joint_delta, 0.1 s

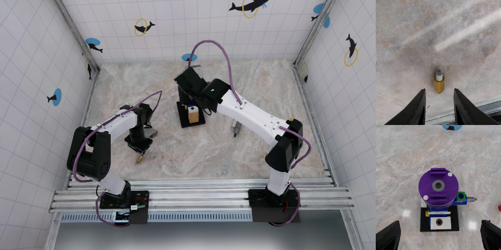R joints 52 105 107 -53 27 32, 357 10 268, 71 14 -69, 17 -99 -2, 75. L joints -18 92 54 -65 -2 14, 200 252 49, -19 11 -98, -52 -85 1, 26. Camera -174 2 945, 49 4 -87, 0 -100 -4

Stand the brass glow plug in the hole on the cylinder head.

R500500500500500500499 L491499507468489494501
